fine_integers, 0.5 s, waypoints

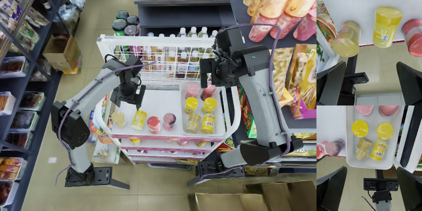R 275 -252 324, 47 1 -88, 0 -100 -1, 87. L 286 108 165, 8 -1 -100, -26 -96 -1, 87. Camera -101 -22 896, 46 -1 -89, -5 -100 -1
27473,-25181,32382,-30388,-15,-7623,8700,28614,10797,16500,-31106,4167,-1316,8700

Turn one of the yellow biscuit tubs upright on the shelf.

27473,-25181,32383,-30388,-15,-7624,8700,29241,7217,11763,-31290,5616,789,8700
